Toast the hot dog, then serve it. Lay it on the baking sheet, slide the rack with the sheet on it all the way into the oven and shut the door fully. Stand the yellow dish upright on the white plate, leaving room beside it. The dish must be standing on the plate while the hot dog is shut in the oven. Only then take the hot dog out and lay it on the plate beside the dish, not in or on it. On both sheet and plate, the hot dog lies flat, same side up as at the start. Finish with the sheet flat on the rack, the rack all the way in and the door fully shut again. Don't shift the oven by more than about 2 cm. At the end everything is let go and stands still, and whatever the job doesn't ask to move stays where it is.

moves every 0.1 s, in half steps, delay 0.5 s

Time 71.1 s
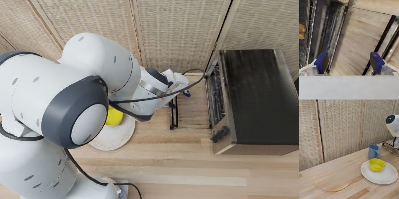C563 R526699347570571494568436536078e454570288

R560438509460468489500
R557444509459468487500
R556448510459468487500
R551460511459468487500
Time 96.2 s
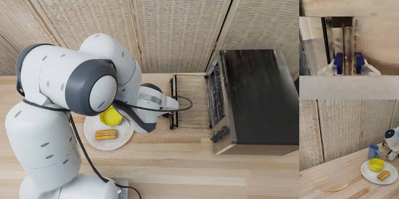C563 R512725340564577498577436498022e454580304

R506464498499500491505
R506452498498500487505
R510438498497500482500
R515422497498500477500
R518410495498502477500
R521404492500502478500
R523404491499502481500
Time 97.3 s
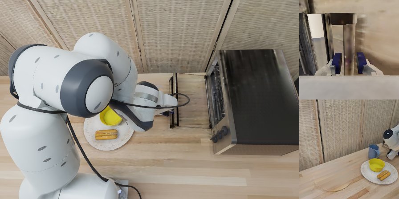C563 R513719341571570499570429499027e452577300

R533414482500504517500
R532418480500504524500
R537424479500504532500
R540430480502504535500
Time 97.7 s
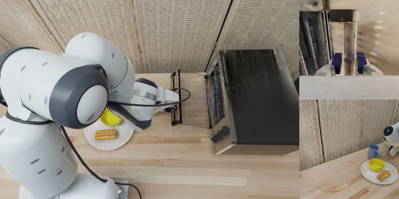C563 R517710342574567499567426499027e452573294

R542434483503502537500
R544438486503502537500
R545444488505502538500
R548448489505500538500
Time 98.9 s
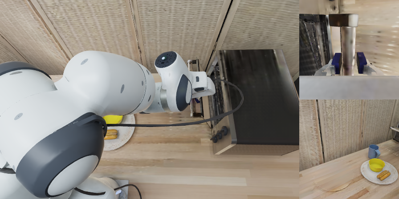C563 R537688339534594498594466497028e456566275

R530496511500498522500
R524500513500498517500
R519502514501500516500
R509502513502500513500
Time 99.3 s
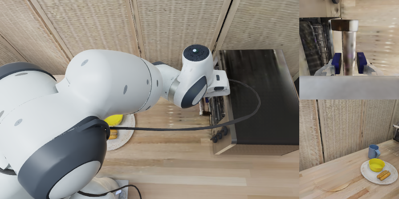C563 R543682337518598499598482496028e458566275

R509500513501500512500
R508498511502498510500
R508498511502498510500
R508498511502498510500
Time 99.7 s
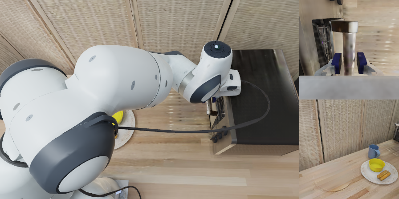C563 R548681337511599499599489497028e461567277

R510498510502498510500
R508498511502500510500
R504500512502500510500
R497500514504500509500
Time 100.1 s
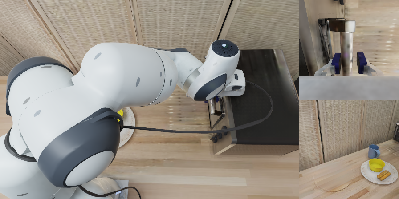C563 R551681337509600498600491497028e462568279

R493502515504498509500
R492500513503498508500
R491500511503498508500
R491500511503498508500
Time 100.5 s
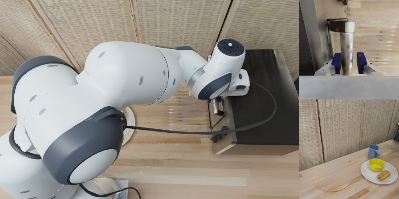C563 R554681337507600498600493496028e463569280

R492500510503498508500
R496500508
R496500505
hold
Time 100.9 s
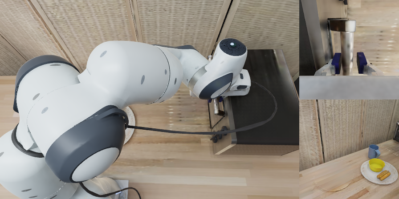C563 R553681337506600498600494497028e464570280

hold
hold
hold
R499480498
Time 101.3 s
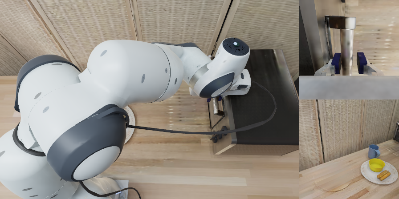C563 R553681338503600500600497497028e464570281

R499460498
R497440499
R496424498
R471416493501502497515
R445416492499502496515
R422432489499502496530
R409452488498502494524
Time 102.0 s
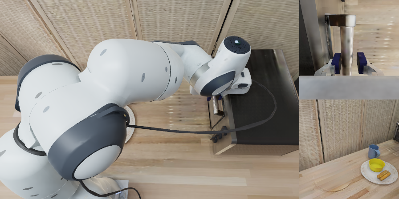C563 R553679339502600499600498498028e464569280

R408472483498502494511
R419482478498504494500
R438488477499504496500
R451488478498504494514
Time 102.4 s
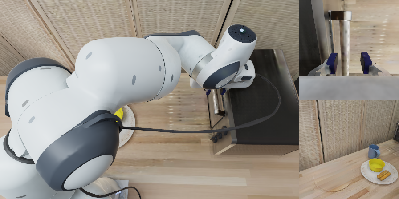C563 R550668341501600500600499498055e461567276

R459488480498504494514
R461488483498504494507
R463488485500504493500
R464488483500504493500
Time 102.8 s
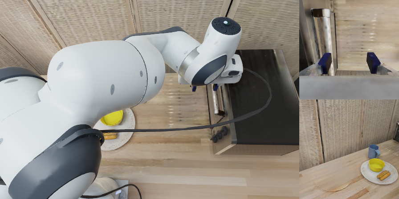C563 R539665342501600500600499499066e456564270

R464488483500504493500
R464488483500504493500
R470488484500504493500
R476490483500504493500
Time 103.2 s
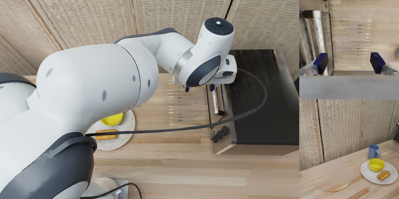C563 R535665341500600500600500499080e454563267

R481490484500504493500
R486492483497504492500
R486492483497504492500
R487492485497504492500
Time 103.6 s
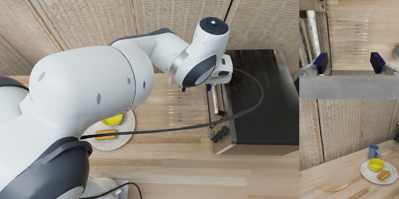C563 R532665341500600500600500499080e453563266

R486492487501504494500
R490494490
R497496492
R502500496
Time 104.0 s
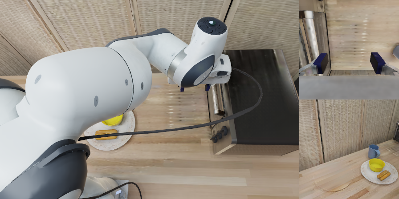C563 R532664341501600500600499498080e452563264

R506502501
R507504503
R506504505
R505504504
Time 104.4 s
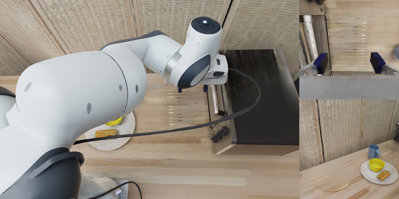C563 R529663339503600499600497497080e450562262

R505504504
R505504504
R505504504
R505504504
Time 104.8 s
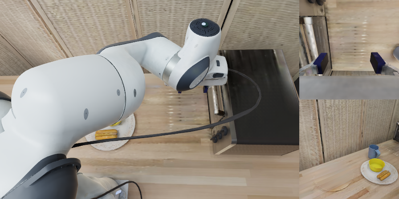C563 R530663339503600500600497497080e450562261

R505504504
R505504504
R505502504
R505500504
R504498502
R504498502
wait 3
